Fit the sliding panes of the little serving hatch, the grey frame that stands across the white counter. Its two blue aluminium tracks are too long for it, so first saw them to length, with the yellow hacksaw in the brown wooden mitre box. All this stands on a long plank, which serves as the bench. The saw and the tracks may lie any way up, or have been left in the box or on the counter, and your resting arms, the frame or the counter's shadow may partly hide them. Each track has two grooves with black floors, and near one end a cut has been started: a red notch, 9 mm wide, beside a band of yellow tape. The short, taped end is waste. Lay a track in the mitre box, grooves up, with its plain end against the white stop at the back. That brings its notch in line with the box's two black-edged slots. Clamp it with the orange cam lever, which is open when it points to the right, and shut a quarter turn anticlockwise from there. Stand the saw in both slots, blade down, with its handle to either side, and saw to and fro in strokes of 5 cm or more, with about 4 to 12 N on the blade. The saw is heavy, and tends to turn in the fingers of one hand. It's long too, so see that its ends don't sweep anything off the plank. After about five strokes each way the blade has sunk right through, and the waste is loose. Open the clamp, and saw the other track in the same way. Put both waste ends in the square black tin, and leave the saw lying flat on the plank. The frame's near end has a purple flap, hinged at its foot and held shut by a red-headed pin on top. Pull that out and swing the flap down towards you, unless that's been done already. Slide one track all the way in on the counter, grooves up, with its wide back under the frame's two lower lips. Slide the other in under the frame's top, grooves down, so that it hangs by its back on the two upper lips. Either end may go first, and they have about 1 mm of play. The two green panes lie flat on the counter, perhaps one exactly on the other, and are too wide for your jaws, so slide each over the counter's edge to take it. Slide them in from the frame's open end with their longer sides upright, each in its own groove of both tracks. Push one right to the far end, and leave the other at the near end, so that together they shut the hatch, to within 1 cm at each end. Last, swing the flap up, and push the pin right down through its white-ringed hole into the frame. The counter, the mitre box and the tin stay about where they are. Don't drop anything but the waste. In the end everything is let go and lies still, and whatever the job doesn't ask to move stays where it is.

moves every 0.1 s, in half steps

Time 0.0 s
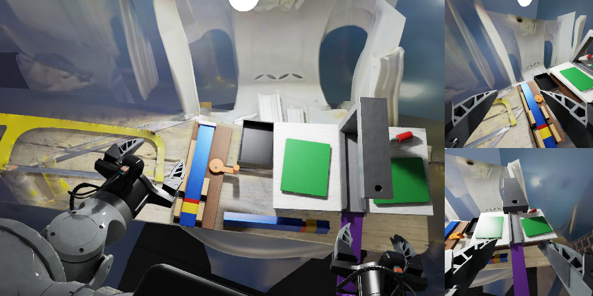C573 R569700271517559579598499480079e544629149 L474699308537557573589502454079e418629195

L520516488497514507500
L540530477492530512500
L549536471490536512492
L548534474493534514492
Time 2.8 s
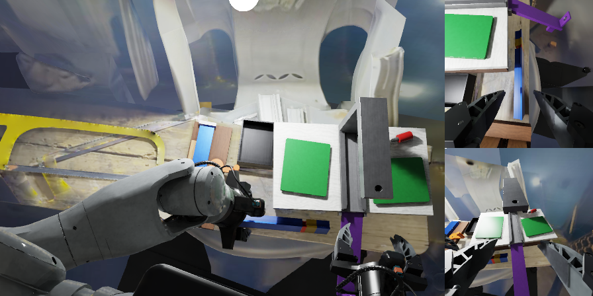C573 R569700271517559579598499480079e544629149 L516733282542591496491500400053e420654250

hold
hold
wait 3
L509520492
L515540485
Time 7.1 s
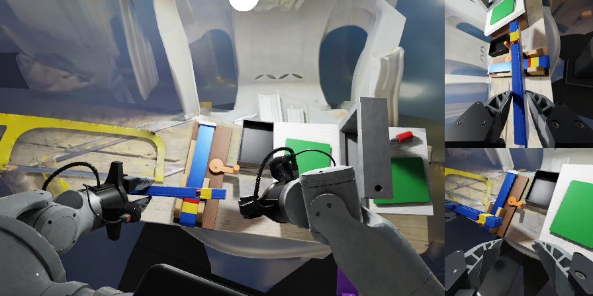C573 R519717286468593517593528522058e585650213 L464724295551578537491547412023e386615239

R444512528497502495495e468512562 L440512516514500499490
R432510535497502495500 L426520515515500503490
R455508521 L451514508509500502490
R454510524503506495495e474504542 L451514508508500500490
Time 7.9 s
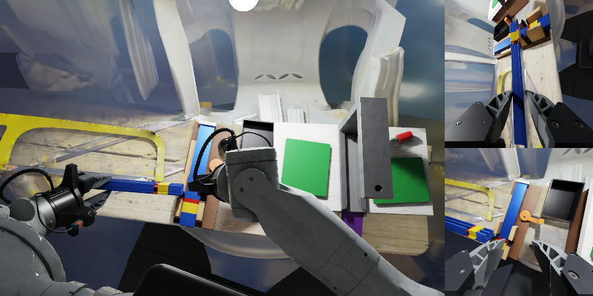C573 R500722297481596522598517511050e569654230 L441730299551571548490561421023e385614236

R472518524510516490500e464504522 L442518504512500500490
R460520516508516490500e455506521 L431524502513500501490
R476514513507510493500 L453518499509500502490
R478516513507512493500 L469524498
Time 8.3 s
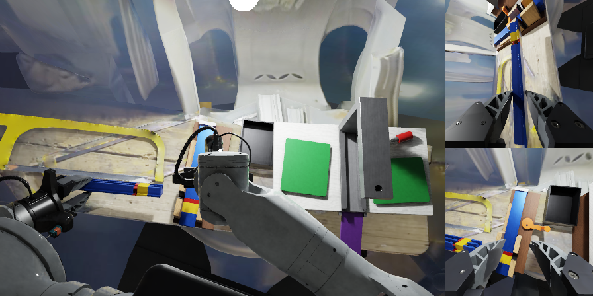C573 R495725302490595530599510501050e562655234 L430734299551568553489566426023e387616234

R480522514508516490500 L480530500504500499490
R475520509509514492500 L482530502
R483516506507510494500 L488524500
R487514505505510495500 L495514503
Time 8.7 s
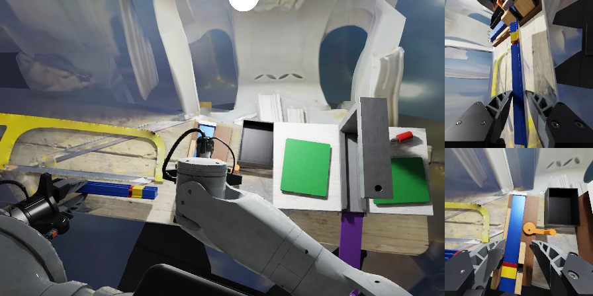C573 R492729305498593536600505491050e554656234 L427739299551567554489567427023e389621234

R489514506505510493500 L500510500
R488512502505508495500 L502508502
R490510502503506495500 L502508500
R494510501503506495500 L502506502
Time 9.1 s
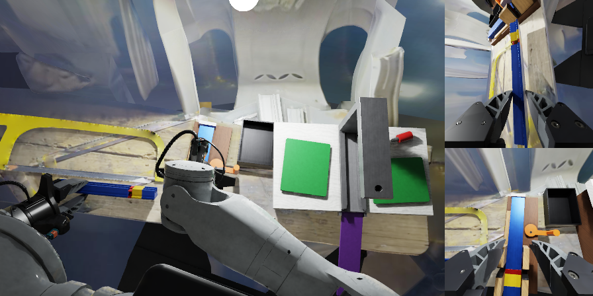C573 R490731306504592539599502485050e550656235 L427741299551567554489568427023e390623234

R493510504505506497500 L504506499
R492512502504506497500 L504506499
R494508501502504498500 L504504499
R496502499e486504491
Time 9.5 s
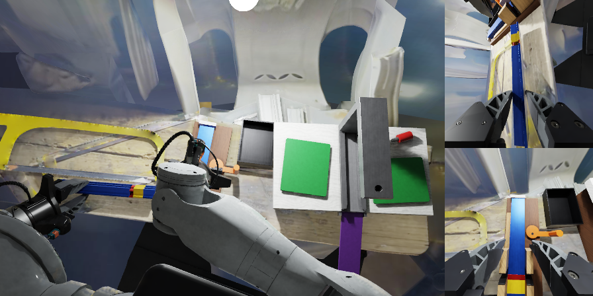C573 R490732307507591542598500482050e547656235 L427741299551567555489568427023e390624234

Re490504490
R497502496
hold
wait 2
L498502490502510500490
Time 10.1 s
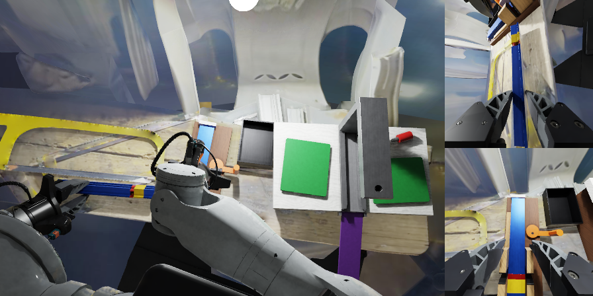C573 R489732307508591542598500482050e546657234 L427741299552566554489568428022e390624234

L496504480502518500490
L493510487500510502490
L493512497
L495510497498500502514
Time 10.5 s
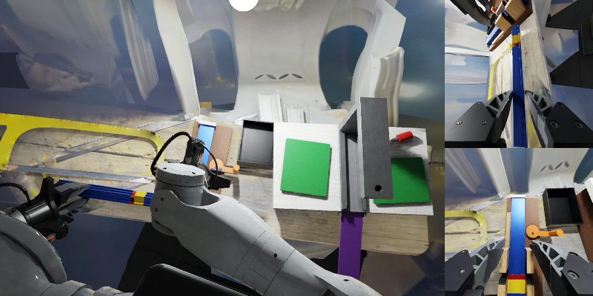C573 R489732307508591542598500482050e546657234 L428742297556565552485569430023e391625235

L493510493496500503508
L494508493498500502506
hold
hold
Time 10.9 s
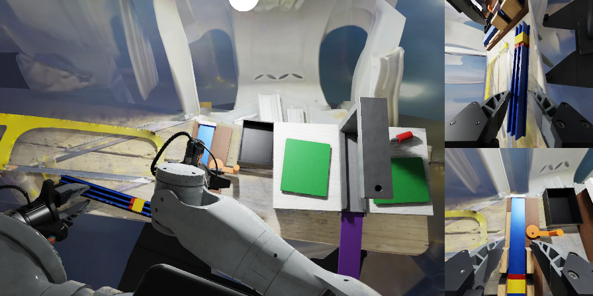C573 R489732307508591541598500482050e545657234 L427743296555566551484568429030e391625235

L498500502
R500516508
R500532518
R506532519 L485476489
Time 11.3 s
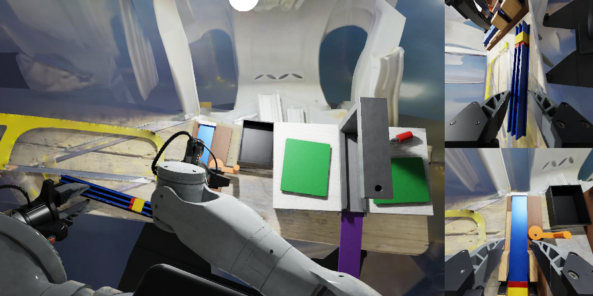C573 R489736309507591541598501482050e544656235 L427742296555566551484569429030e390625235

R505524515 L472452475502502498500
R504520511 L467448468504504497500
R502514510 L506456491511510492505
R504510507 L542460514517514484505
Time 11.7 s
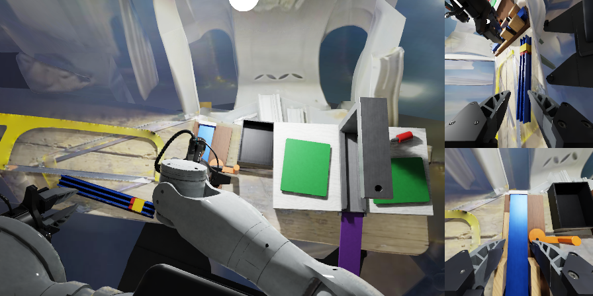C573 R490740310507591541598500482050e542655237 L426733293561560552484574434033e387618235

R501506506 L539472521514510487500
R501502504500498498460 L539476521514510487505
R503500504500498498460 L550466524519514482505
R501498504502500500465 L539474523514510487500
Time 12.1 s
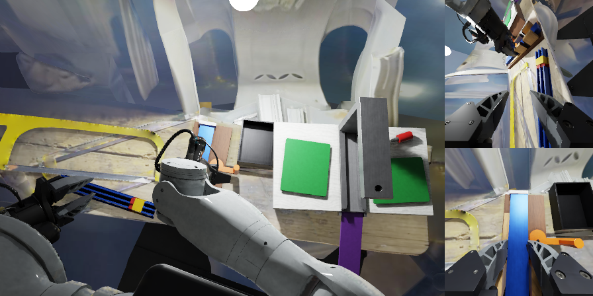C573 R490741311508591541598500482034e542655238 L435726298572546552487582445038e389622236

R500498502502500500468 L537476523514510489505
R500498502500500500467 L550466524519514484505
R500500502500500500467 L539474523514510487500
L539476523514510487505
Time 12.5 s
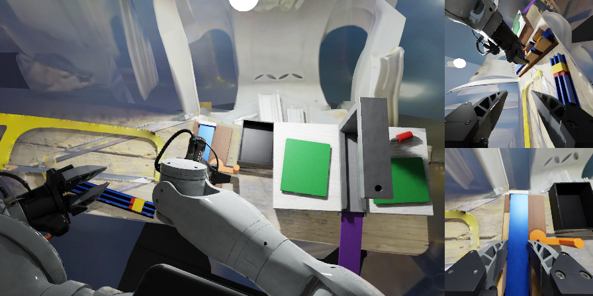C573 R490741311508591541598500482034e542655238 L443720302580533550491589455044e391626238

L550468524519514482505
L539474523514510487500
R500478502 L537476523514510489500
R500462502 L543472520516512487500
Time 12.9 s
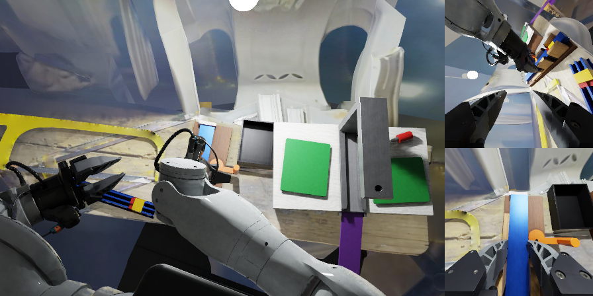C573 R490739311508591541598499482034e542655237 L452714306587519546497594466048e394631241

R498460502 L540474524514510487500
R500478502 L521486514509506492500
R500482500 L517488511507504494500
R502480500 L520488508507506493500
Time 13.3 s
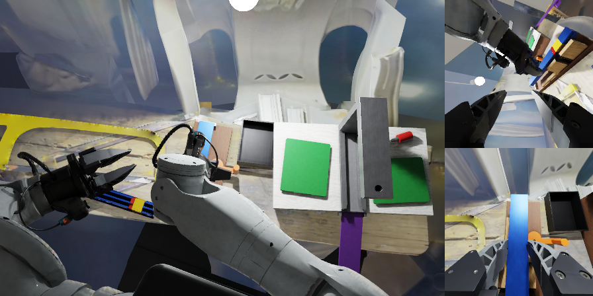C573 R490734311508591541598500482034e544656237 L458711308590510542502596473048e396634244

R500480500 L521486512507506493500
R502484500e498504488 L517490511505504495500
R502488500e496504489 L514492507505504495500
R499492496 L511494504
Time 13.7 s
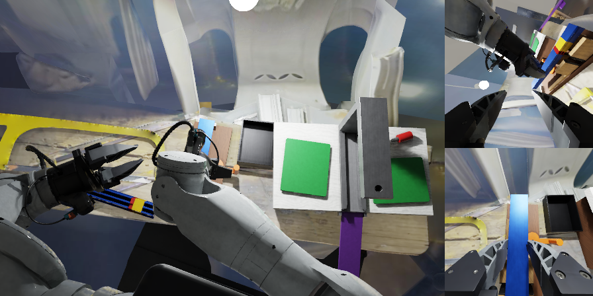C573 R490731311508591541598500482034e544656236 L461709310592505539505597477048e398637246

R498490498 L509494504502502498500
R500490500 L509494504504502497500
R500490500 L509494506504502497500
R502492498 L507494505504502497500
